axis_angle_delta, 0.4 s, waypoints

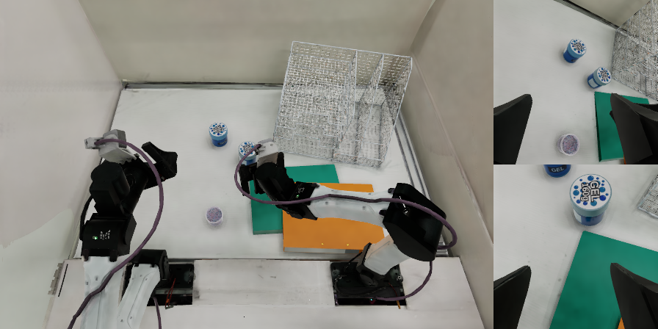R 283 17 127, 81 38 -44, 39 -92 -7, 88. L 231 270 297, 96 -12 -26, 3 -88 48, 88. Camera -170 42 953, 51 0 -86, -1 -100 -1

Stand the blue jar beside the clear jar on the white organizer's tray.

right position: 4.8 0.7 -2.9; rotation: -0.03 -0.42 -0.91 12.4
left position: 0.0 0.0 0.0; rotation: 0.68 0.03 -0.73 0.4
